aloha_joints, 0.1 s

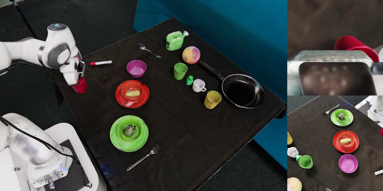R joints 23 -25 17 -154 6 127 111, 287 237 133, -4 -7 -100, -49 -87 8, 4. Camera 230 -435 860, 31 44 -84, 82 -57 0
[0.400, -0.430, 0.299, -2.681, 0.103, 2.212, 1.929, 0.05]

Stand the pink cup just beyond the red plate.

[0.352, -0.416, 0.259, -2.589, 0.071, 2.141, 1.872, 0.00]
